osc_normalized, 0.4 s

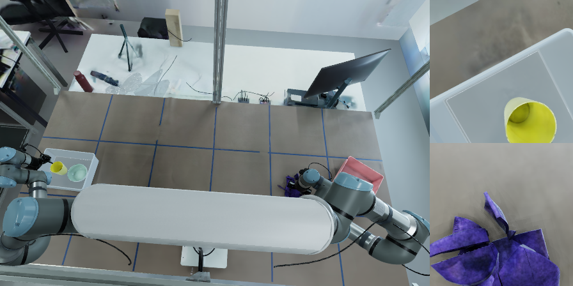R 304 -554 29, 0 0 -100, -40 -92 0, 66. L 346 984 146, 10 -7 -99, 84 -53 12, 87. Camera -146 -22 1637, 43 0 -90, 4 -100 2

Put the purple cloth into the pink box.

[0.002, -0.001, 0.036, 0.000, 0.000, 0.000, 0.74, 0.000, 0.000, 0.000, 0.000, 0.000, 0.000, -0.99]
